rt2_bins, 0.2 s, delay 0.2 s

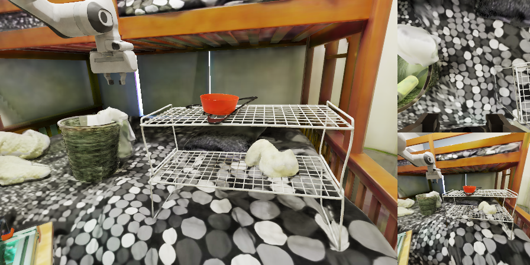R 422 439 449, 5 4 -100, 58 -81 -1, 42. Camera 251 -450 491, 50 82 -30, 85 -53 -4

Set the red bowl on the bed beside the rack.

0 150 92 132 133 128 131 113
